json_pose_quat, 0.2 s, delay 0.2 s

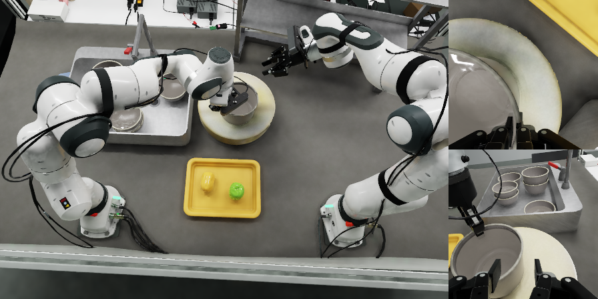R 523 -149 292, -6 82 -57, 100 0 -9, 46. L 387 16 185, 2 -4 -100, -63 77 -4, 8. Camera -190 7 1220, 35 0 -94, 4 -100 1
{"right": {"position": [0.523, -0.149, 0.292], "rotation": [0.356, -0.640, -0.612, -0.297], "gripper": 0.046}, "left": {"position": [0.387, 0.016, 0.185], "rotation": [0.003, -0.335, 0.942, -0.020], "gripper": 0.008}}

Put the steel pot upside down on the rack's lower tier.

{"right": {"rotation": [0.355, -0.641, -0.612, -0.297]}, "left": {"position": [0.386, 0.017, 0.183], "rotation": [0.005, -0.334, 0.942, -0.015], "gripper": 0.046}}
